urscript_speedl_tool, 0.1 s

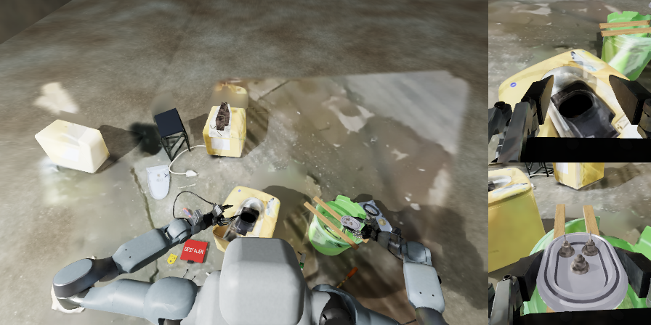R 539 1087 458, -58 47 67, 76 1 65, 74. L -52 1008 484, 77 40 50, 55 0 -84, 60. Camera 1475, 0 79 62, 100 1 0

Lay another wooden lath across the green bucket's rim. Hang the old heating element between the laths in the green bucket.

speedl(in_tool([-0.114, -0.002, 0.052, -0.01, -0.01, 0.04]), a=5) # right
rq_move(170) # right
speedl(in_tool([0.000, 0.000, 0.000, 0.00, 0.00, 0.00]), a=5) # left
rq_move(105) # left
